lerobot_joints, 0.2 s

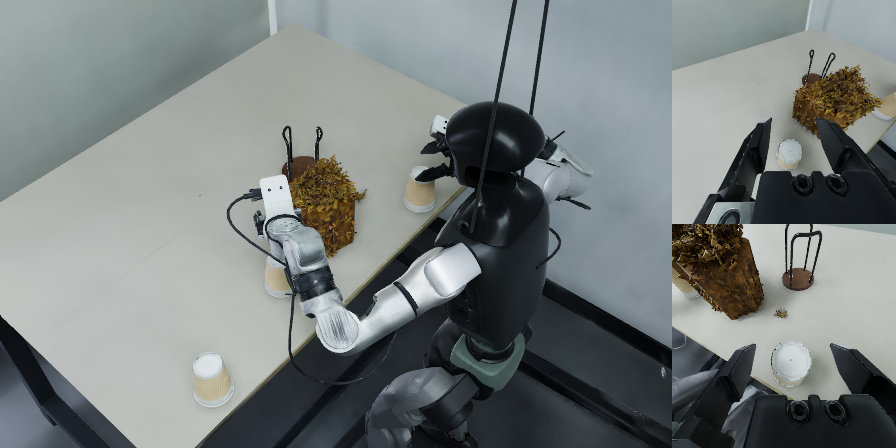R joints 4 -54 -26 -34 57 60 18, 267 -203 111, 71 38 -59, 47 -88 -1, 82. L joints -44 73 1 -11 -70 64 -18, 345 171 210, 71 -50 -49, -57 -82 1, 50. Camera -321 786 1145, 44 -52 -73, -76 -65 0
{"right_j1.pos": 4.2, "right_j2.pos": -54.0, "right_j3.pos": -25.7, "right_j4.pos": -34.5, "right_j5.pos": 57.1, "right_j6.pos": 60.3, "right_j7.pos": 17.7, "right_grip.pos": 99, "left_j1.pos": -43.5, "left_j2.pos": 73.1, "left_j3.pos": 0.9, "left_j4.pos": -10.9, "left_j5.pos": -69.6, "left_j6.pos": 64.4, "left_j7.pos": -17.6, "left_grip.pos": 60}

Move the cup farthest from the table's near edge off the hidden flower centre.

{"right_j1.pos": 4.4, "right_j2.pos": -53.9, "right_j3.pos": -25.6, "right_j4.pos": -34.2, "right_j5.pos": 56.7, "right_j6.pos": 60.1, "right_j7.pos": 17.9, "right_grip.pos": 100, "left_j1.pos": -43.5, "left_j2.pos": 73.1, "left_j3.pos": 0.9, "left_j4.pos": -10.9, "left_j5.pos": -69.6, "left_j6.pos": 64.4, "left_j7.pos": -17.6, "left_grip.pos": 61}
